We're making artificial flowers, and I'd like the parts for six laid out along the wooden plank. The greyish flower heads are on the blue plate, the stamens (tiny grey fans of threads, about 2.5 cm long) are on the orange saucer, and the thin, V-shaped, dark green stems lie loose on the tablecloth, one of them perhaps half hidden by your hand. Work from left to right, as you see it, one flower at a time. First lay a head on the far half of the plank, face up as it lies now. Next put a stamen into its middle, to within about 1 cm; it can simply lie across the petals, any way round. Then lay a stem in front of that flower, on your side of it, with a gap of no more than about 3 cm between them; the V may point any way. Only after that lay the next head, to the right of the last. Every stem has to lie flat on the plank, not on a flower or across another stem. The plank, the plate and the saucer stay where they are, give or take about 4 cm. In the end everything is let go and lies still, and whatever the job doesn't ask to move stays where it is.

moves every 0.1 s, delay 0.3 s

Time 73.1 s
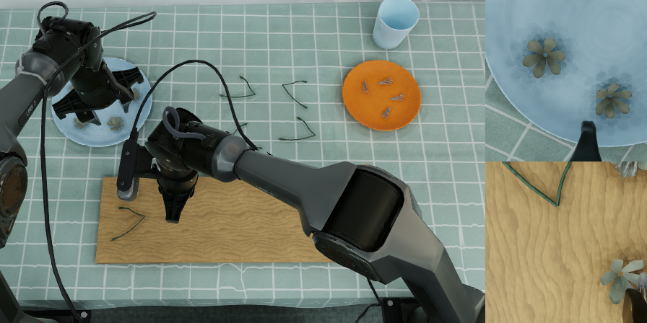C570 R478700308487599501507500600005 L449697341499600501588500547043

R500505499
hold
hold
R499499499500500501514
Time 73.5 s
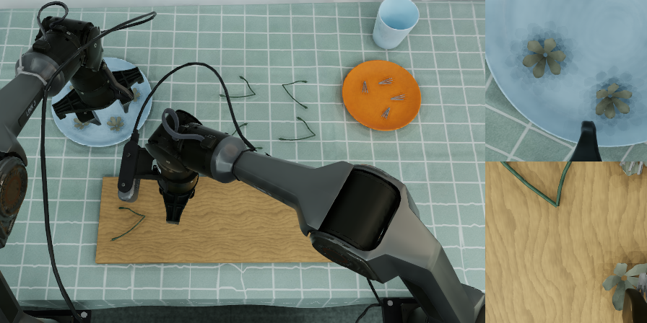C570 R478702308487599501507500600005 L449697341499600501588500547043

R500499500500500501510
R501494500500500500506
R501488500
R510483504500504500500
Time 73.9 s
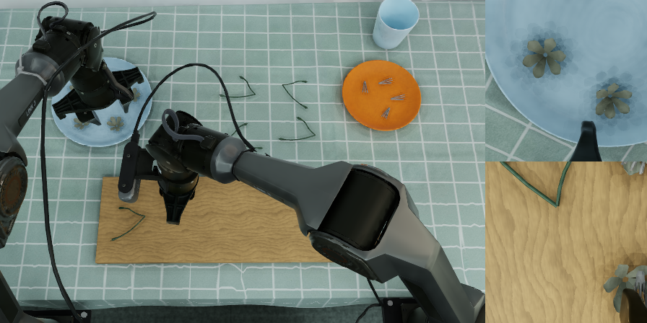C570 R478703308487599501507500600011 L449697341499600501588500547043

R519478509500508500500
R538477519499516499507
R555481528498524498507
R567488535498529497500
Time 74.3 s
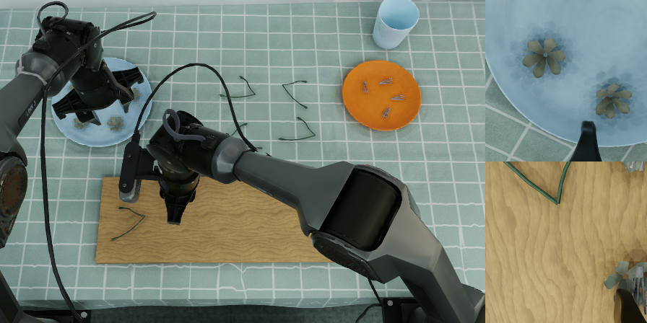C570 R479701308487599501508500600015 L449697341499600501588500547043

R570492537498531497500
R571494538499532498500
R570494539500532498500
R569494540501532499500
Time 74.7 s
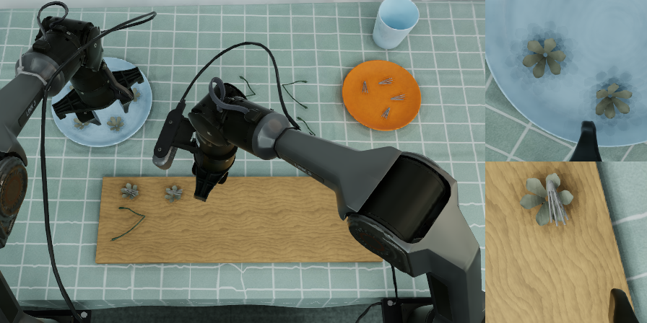C570 R495697317490600501533502594021 L449697341499600501588500547043

R569494540501532499500
R563494536501529499500
R557494532501526499500
R539494522501518499500
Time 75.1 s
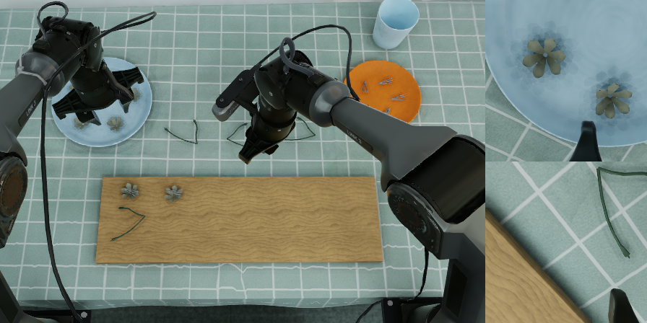C570 R518697330494600502565502576021 L449697341499600501588500547043

R525494514501511499500
R512494507501505499500
R505494504
R504495504
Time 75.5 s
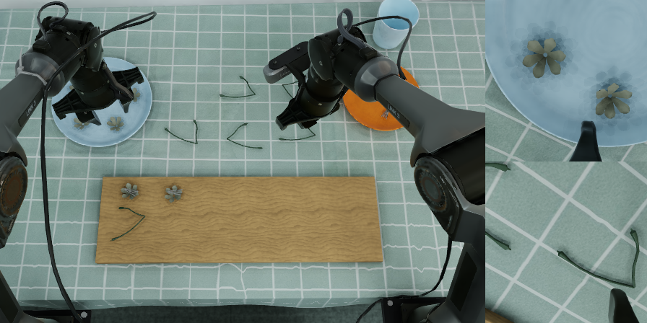C570 R534697340496600504583502556021 L449697341499600501588500547043

R504495504
R503494504
R503495503
R502496501
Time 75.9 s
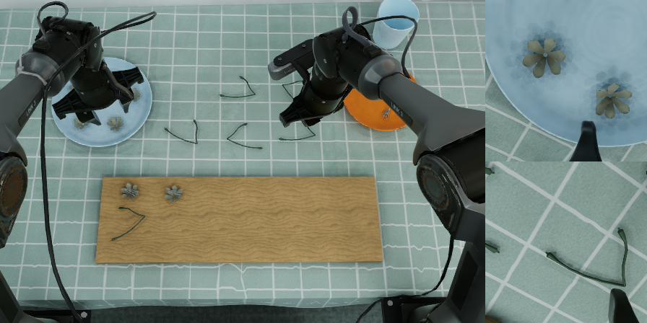C570 R535697341496600504584501554021 L449697341499600501588500547043

R501497499
R500498499
hold
hold
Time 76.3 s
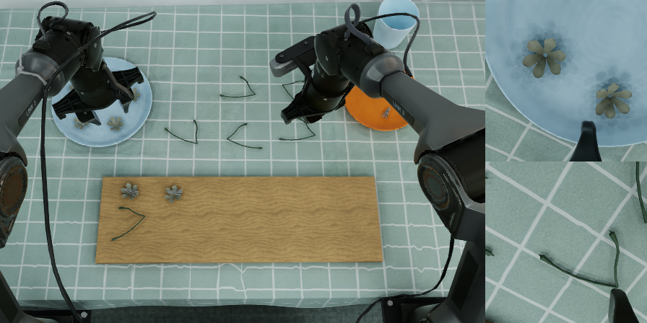C570 R536696342496600505585500553021 L449697341499600501588500547043

hold
R500508500
R500516501
R500526501
R500535501500499500500
R500538501
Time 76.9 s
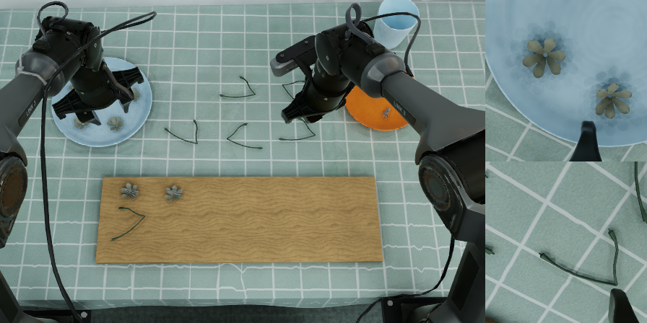C570 R536696342496600505585500553021 L449697341499600501588500547043

R500536501
R500529501
R500523500
R500516500
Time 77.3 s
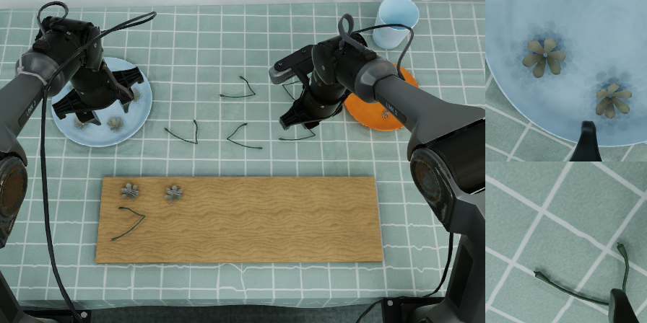C570 R536704342496600505585500553021 L449697341499600501588500547043

R500512499
R501509499
R501509498
R501509498
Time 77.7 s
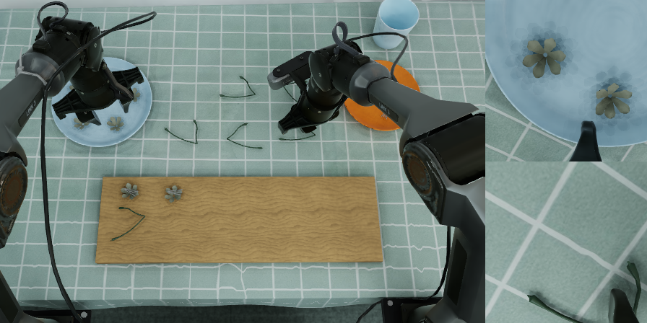C570 R536708343496600506585500553021 L449697341499600501588500547043

R501509498
R501507498
R501506499
R500505499
R500503499
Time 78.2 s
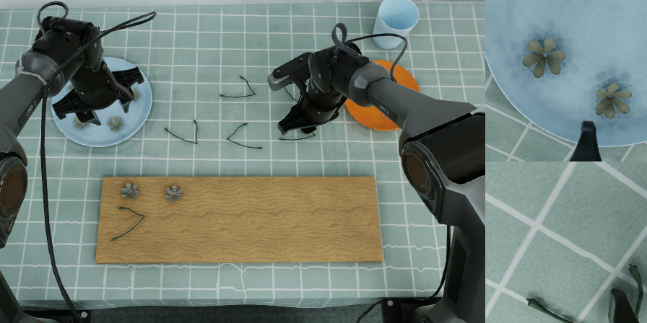C570 R536709343496600506585500553021 L449697341499600501588500547043

R500501499
R501502499499499500479
R501502499499499500479
R500502498499499500492
R499502498
R499502498
R499502498
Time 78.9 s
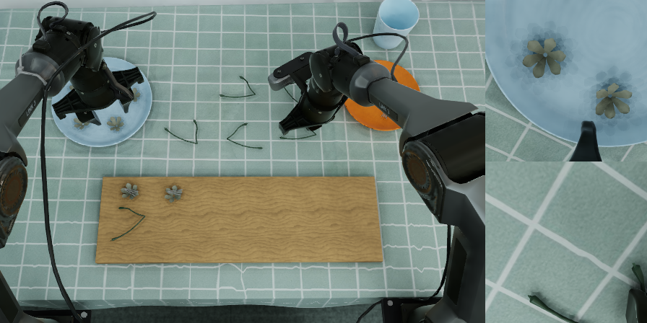C570 R536709343496600506584500554001 L449697341499600501588500547043

R500497498
R500493497
R501481497
R501469497
R501460497
R500456500
R499466501
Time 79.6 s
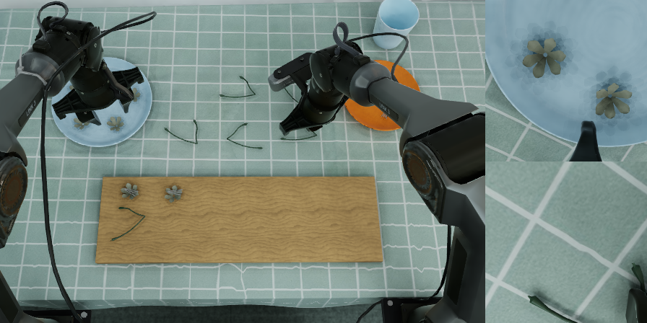C570 R536708342497600504584500554001 L449697341499600501588500547043

R500476501
R500484501
R499487501
R499488502
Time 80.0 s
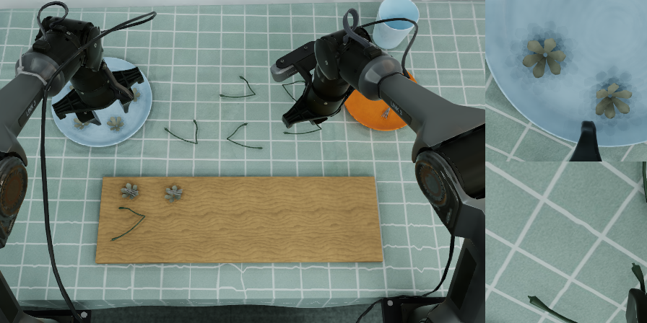C570 R537699341497600504584500554001 L449697341499600501588500547043

R499489503
R499489503
R499489503
R499491502
R500494501
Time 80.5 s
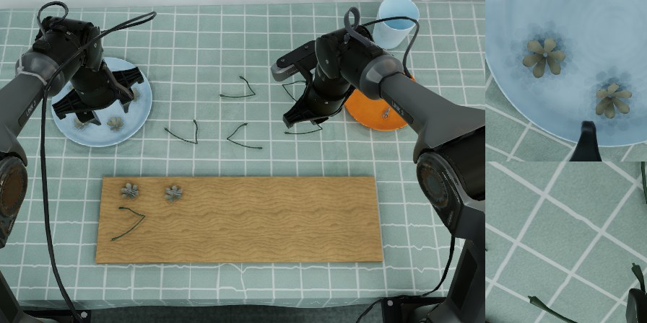C570 R537698341497600504584500554001 L449697341499600501588500547043

R500497500
hold
hold
hold
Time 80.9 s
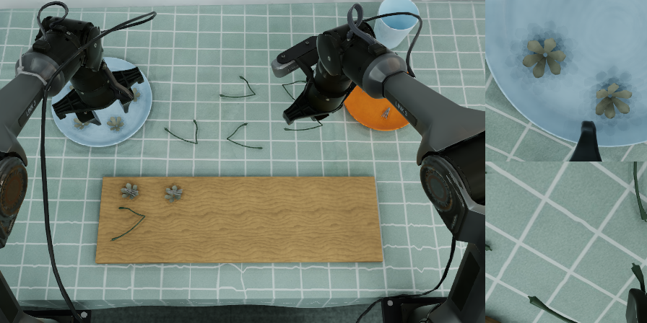C570 R536695341496600505584500554001 L449697341499600501588500547043

R497501498 L500506500
R493501495 L500513500
R477500484 L500521500
R463501473500499500499 L500526499
R448503460500497500499 L500527499
R440504453500497500499 L500526500
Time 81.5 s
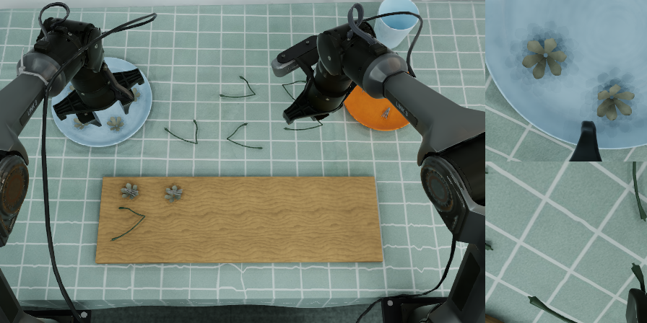C570 R536695341496600505584500554001 L449698341499600500588501547043

R436503451500497500499 L500520500
R436503452 L500515500
R436502452501498500499 L500509500
R436502453501498499499 L500505500
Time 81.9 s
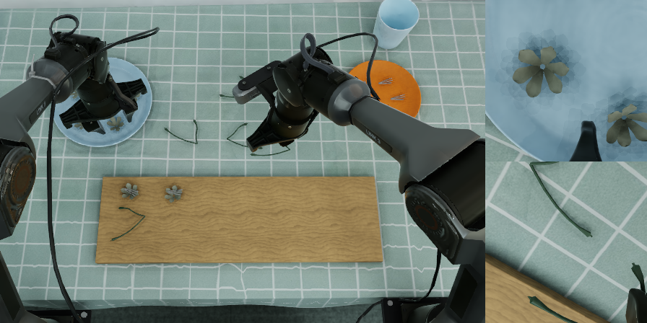C570 R519695327496600504582501557001 L449706341499600500588501548043

R438510454500497499499 L500503499
R441517455500497498499 L500503499
R453524464500498498499 L500503499
R465527473 L500502499
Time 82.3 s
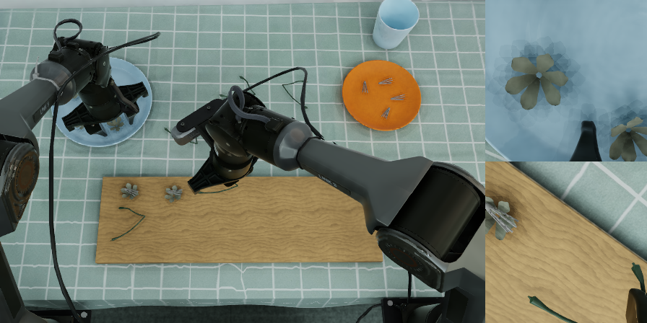C570 R497693311494600505580502560001 L449709341499600500588501548043

R481526486 L500502499
R491525495
R496520500
R497516502
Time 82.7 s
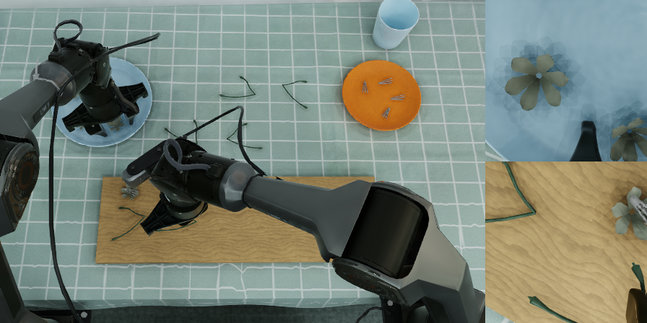C570 R482698298494600504579502562001 L449709341499600501588501548043

R498512501
R499510500
R500509500
R500509500
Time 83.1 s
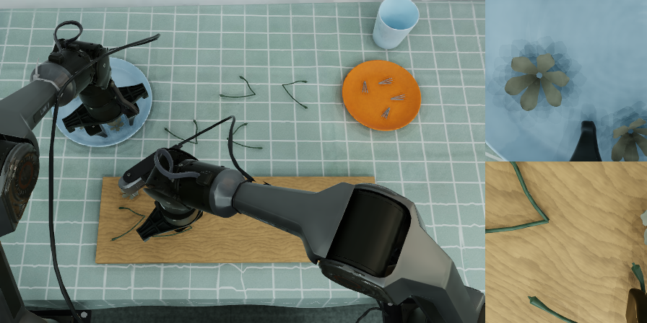C570 R480703297495600504579501561001 L449709341499600501588500548043

R501507500
R501505499
R501502499
hold
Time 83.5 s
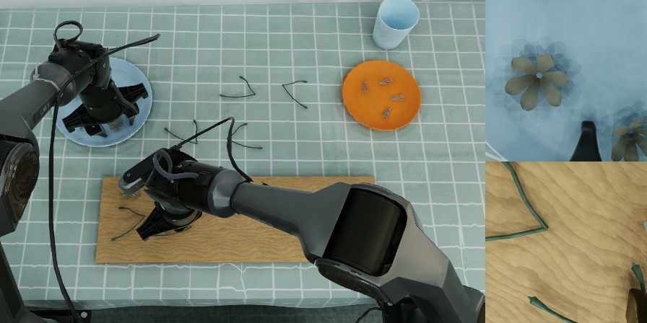C570 R480705298495600505579501561001 L449709341499600501588500548043

hold
hold
R500499500500499500514 L500500500500500500478
R500499500500499500512 L500500500500500500478
R501492500500500500507 L500500500500500500490
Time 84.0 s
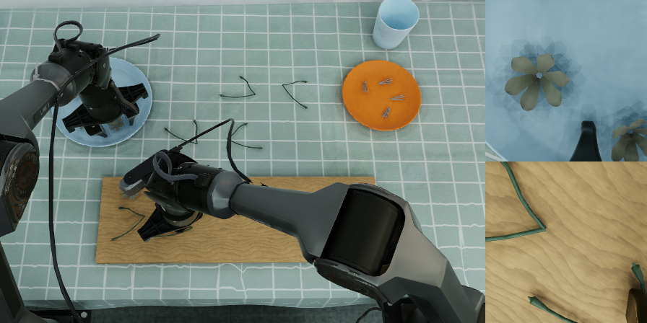C570 R480706298496600505579500561001 L449709341499600501588500548043

R502485500 L500500500500500500493
R511478505500502500500 L500500500500500500493
R519470510501503500500 L500500500500500500493
R539472523503508500506 L500495500
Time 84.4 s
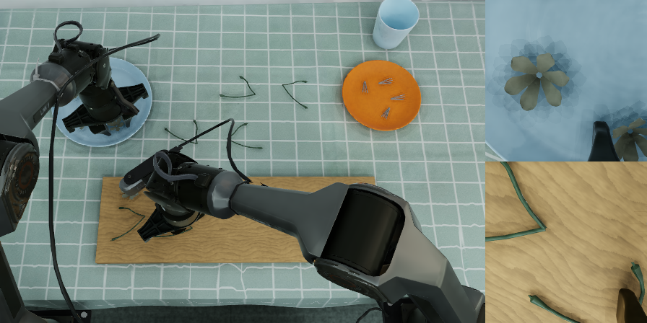C570 R480706298496600505579500561012 L449709341499600501588500548030

R556477535504512499506 L500490500
R567485545506515499500 L503480497500501500490
R570491550507516501500 L507470495500503500490
R569494551508516502500 L522465485500509500490
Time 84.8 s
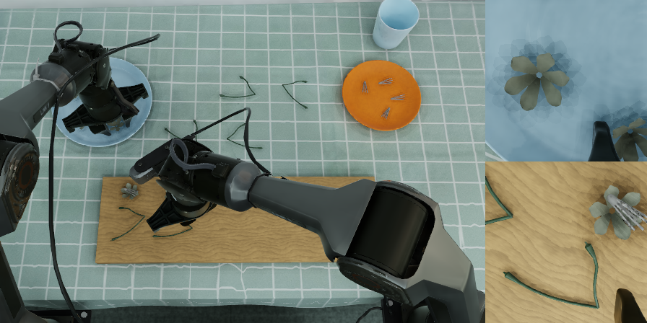C570 R487698301496600507582499557016 L449709341499600501588500548029

R569495551508516503500 L537465475500516500504
R569494550508515503500 L552474463500522500500
R570494550509514503500 L559485454499526501490
R570494550509514503500 L562493449499528501490
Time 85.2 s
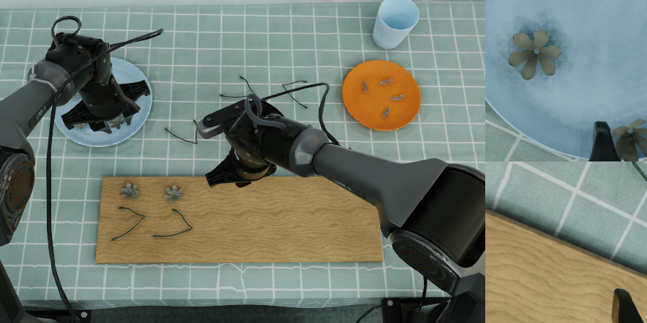C570 R511697318499599513592495540017 L452702339499600501590500544029

R570494551509514503500 L563495449499529501504
R570494550509514503500 L561501451500528500500
R570494550509513503500 L560506454500527500490
R563495545508512503500 L548512463500522500490
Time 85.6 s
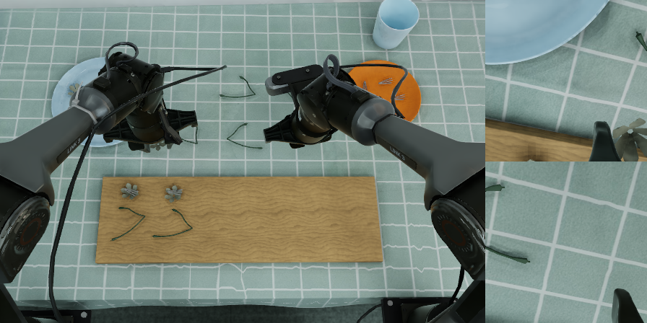C570 R531697332499598520597496524017 L470698327500600501598500520029

R556496542508511503500 L538516472501517500504
R537496531506508503500 L523518485501510499500
R522496521504505503500 L512517494501505499500
R508496512503502502500 L504513499
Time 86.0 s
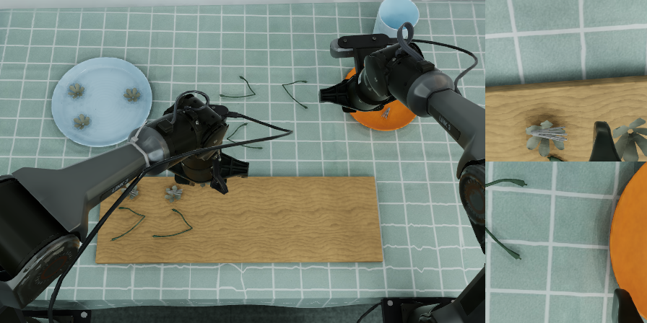C570 R554696349501596528600496507017 L490699312499600500599501489029

R502497508 L502510499
R500497506 L502505499
R500497505 L502502499
R500497505 L502501499
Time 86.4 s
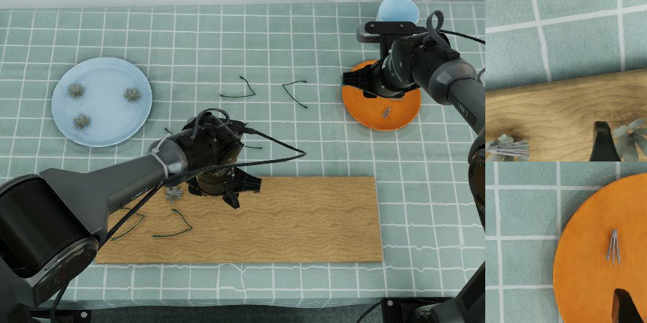C570 R564696356502595532600498500017 L495705309500600501598501482029

R500497505
R500497504
R500498503
hold
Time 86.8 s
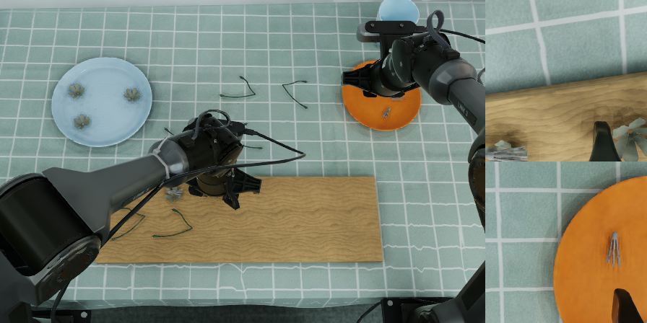C570 R564695356501594533600498500017 L495706309500600501598500482029

hold
hold
hold
R500507502 L500499500500500500515
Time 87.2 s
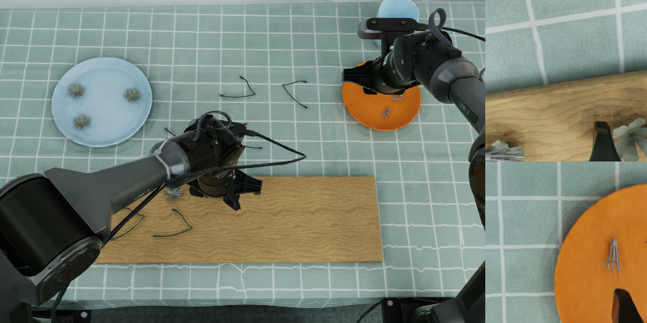C570 R564695357501594534600499500017 L495707308500600501598500481029

R500514505 L500498500500500500515
R500521508 L499492500500500500509
R500524510 L499485501
R500523511 L491478506500503500500
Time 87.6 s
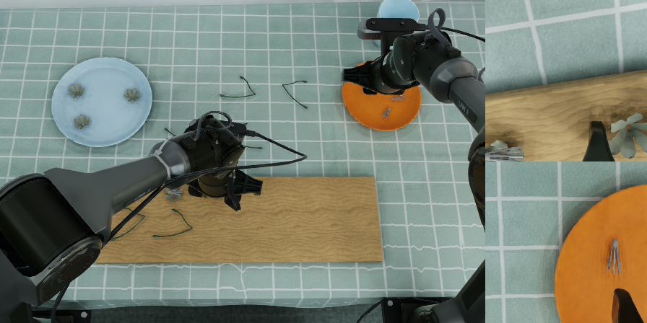C570 R564696358501594534600499500017 L495707308500600501598500481038

R501522510 L482472511500505500500
R501516508 L462473522500509501500
R501511506 L446476531500512501500
R501505503 L433484537500515501500
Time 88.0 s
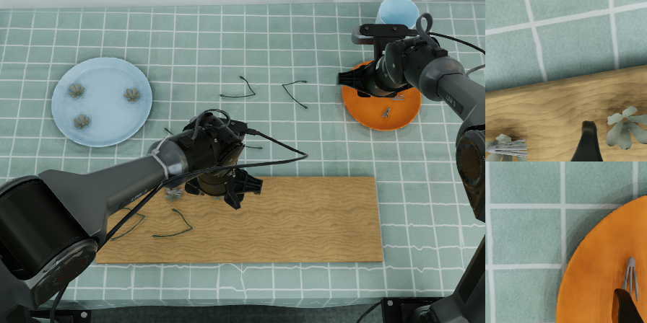C570 R564704360500594533600500500017 L495704309500600501598500478043

R501501502 L426492538500517502500
L424496537500518502500
L424497537500519502500
L425496538500519502500
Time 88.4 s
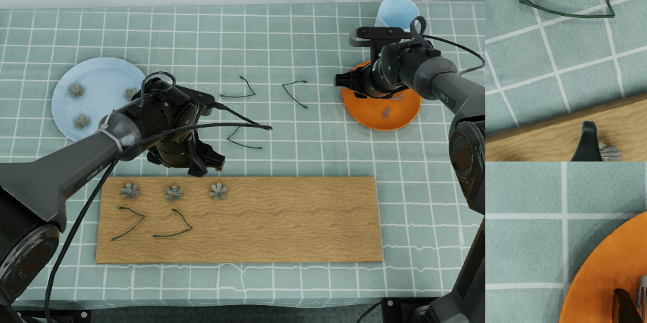C570 R563708362500594533600500500017 L482697318501600502595499468043

L425496539500519502500
L432497536500518502500
L439497531499516502500
L457498520499512501500
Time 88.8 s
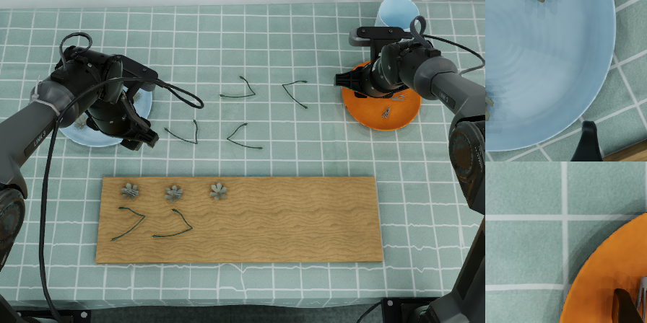C570 R563708362500594533600500500017 L454697332501600502586500448043

L473498511499508501500
L486498504498504501500
L493498501
L495498499
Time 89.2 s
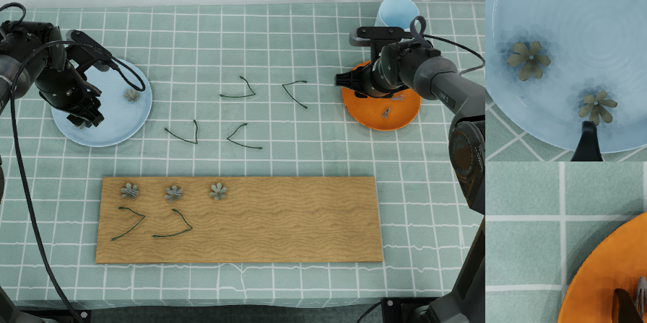C570 R564708362500594533600499500017 L435697342501600503576501435043

L496498498
L496498498
L496498498
L497498499
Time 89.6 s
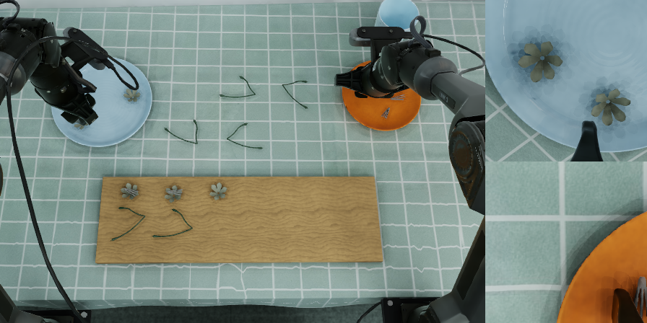C570 R564708362501594533600499500017 L434697342501600502574501433043

L497498500
L498499500
hold
hold
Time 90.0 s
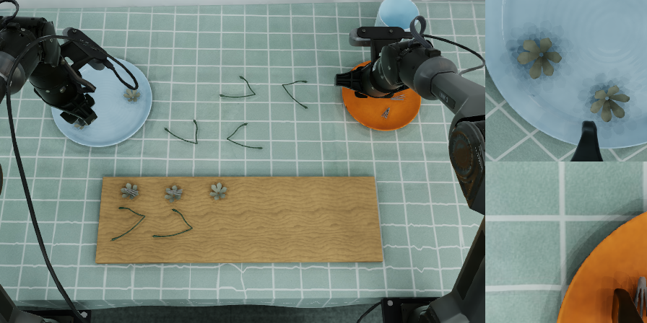C570 R564708362501594533600499500017 L434697342500600501574500433043

hold
hold
R500500500500500501482
R500500500500500501482
R500501500499500500495
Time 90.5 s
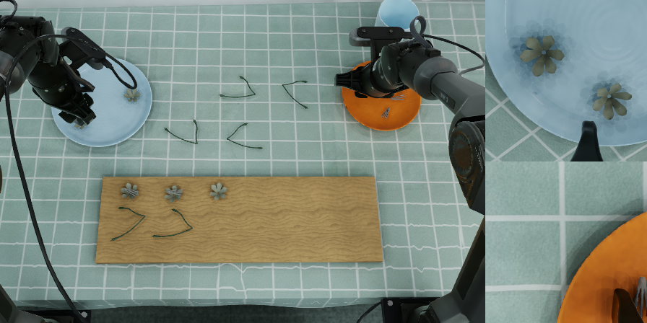C570 R564708362501594533600499500017 L433696342500600501574501433043

hold
hold
R499495496
R499490494
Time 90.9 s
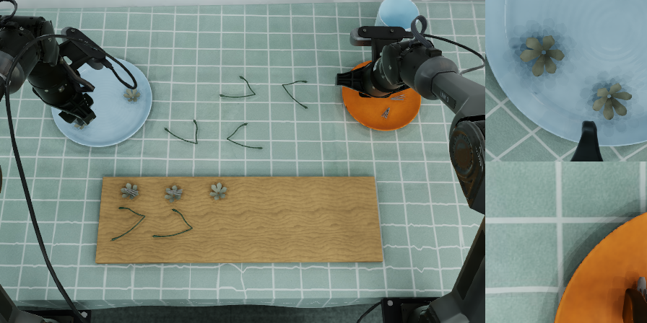C570 R564708363501594534600499500005 L433696342500600501574501433043

R495480488499498500496
R491471483499496500496
R475469469498490500496
R460470457497484499496
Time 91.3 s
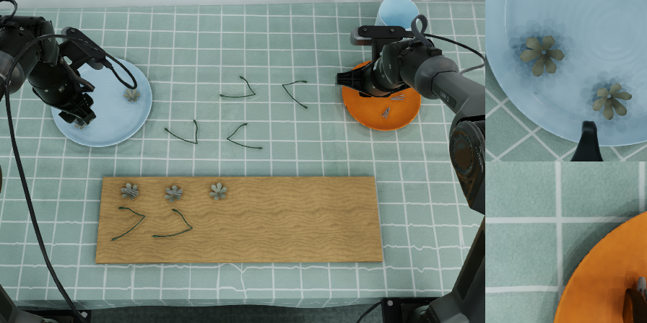C570 R564708362501594533600499500005 L433696342500600501574501433043

R444479448496477499496
R435487444495473499496
R431493444496471499496
R431496444497470500496
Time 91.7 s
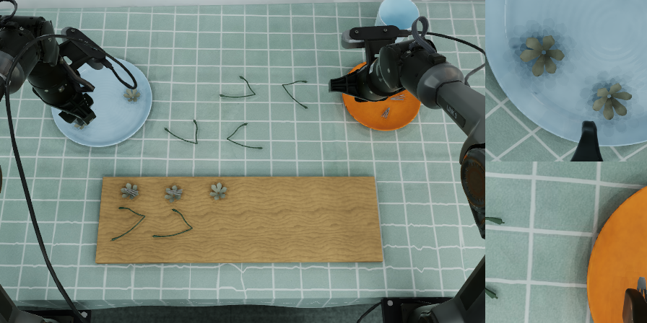C570 R556697353497594533599499511005 L433696342500600501574501433043

R431497444498470500496
R432497445499470500496
R432496445500471501496
R432495445501471502496
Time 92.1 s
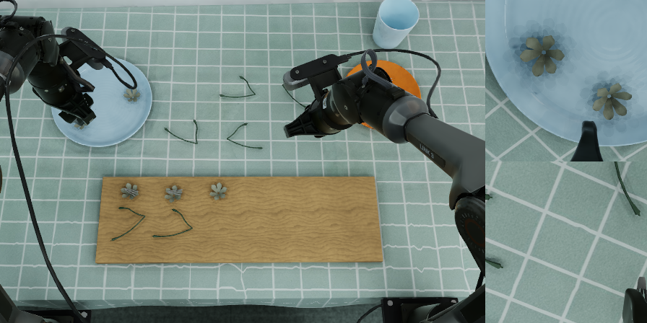C570 R533694335488595527590499543005 L433696342500600501574501433043

R439495451502473502496
R444495457503476502496
R460495473503484502496
R474497484502490502496
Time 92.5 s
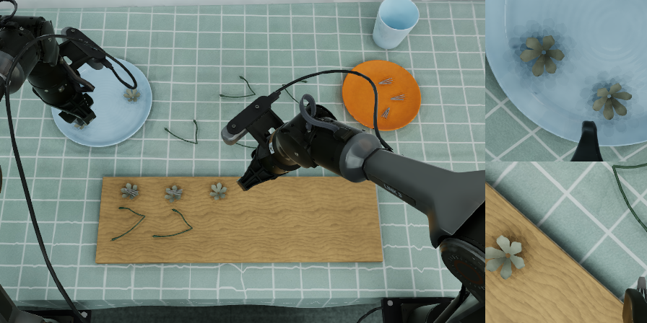C570 R511694317479595521570500571005 L433696342500600501574501433043

R489499493501495501496
R495500497
R497500499
R497500499
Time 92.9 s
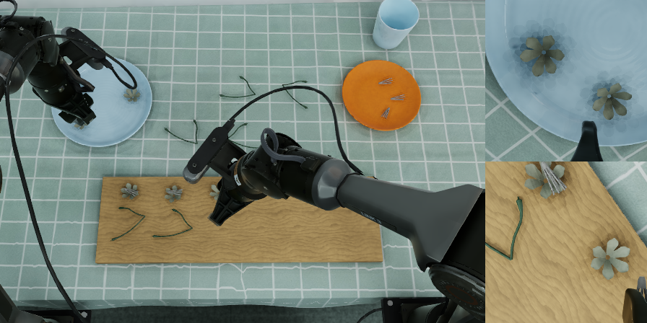C570 R500693307474595518557500582005 L433696342500600501574501433043

R497500499
R497500499
R498500500
hold
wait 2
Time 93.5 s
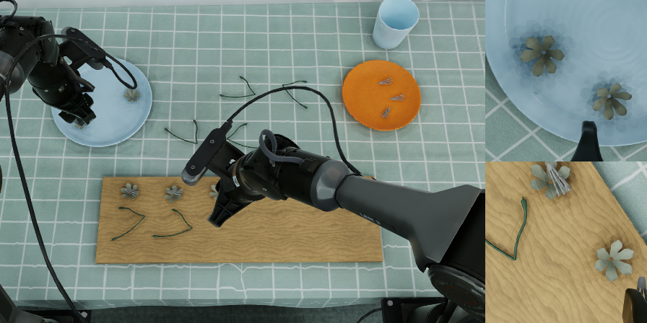C570 R499693307473594518555500583005 L433696342500600501574501433043

hold
R498505501
R496510502
R494516504
R492520506
R493518506
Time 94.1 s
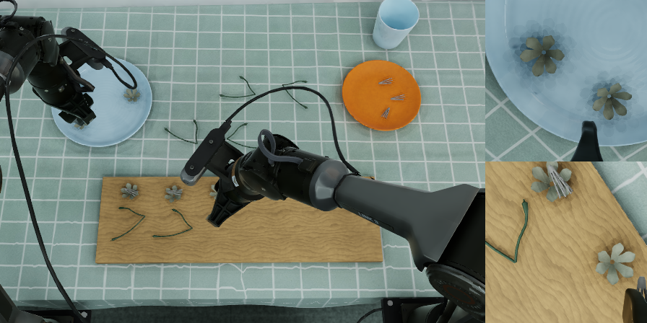C570 R498694307473594518555500583005 L433696342500600501574501433043

R494515505
R496509503
R497506502
R499503501
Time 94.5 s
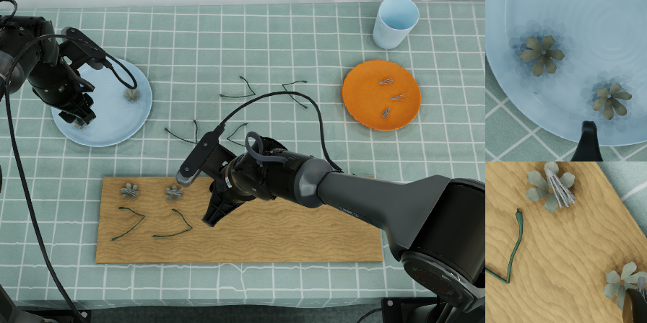C570 R496700308473595518555500583005 L433696342500600501574501433043

hold
hold
hold
R500499500500500500514
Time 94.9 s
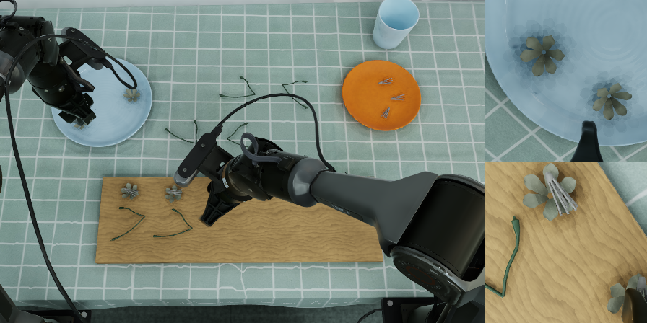C570 R495702309473594518555500584005 L433696342500600501574501433043

R501499500500500500510
R502495499500500500506
R503490498
R509485505499497497500
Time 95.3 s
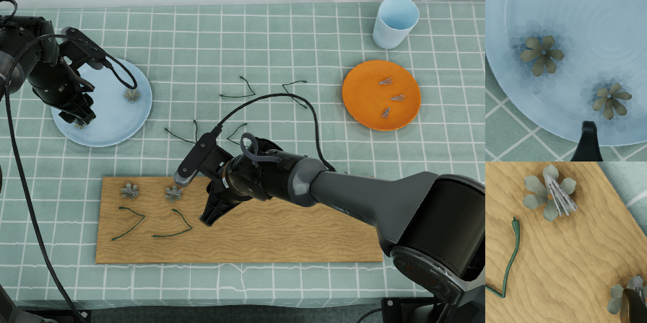C570 R495702309473594519555500584011 L433696342500600501574501433043

R515481511498494494500
R524481529495488488507
R532483543493483484507
R534490548491481483500
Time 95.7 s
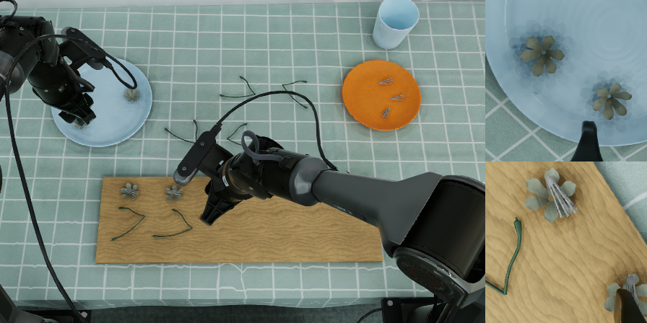C570 R495701309472594519554499584015 L433696342500600501574501433043

R534498544490480483500
R526501528492486487500
R518501515494490491500
R512501505496495494500
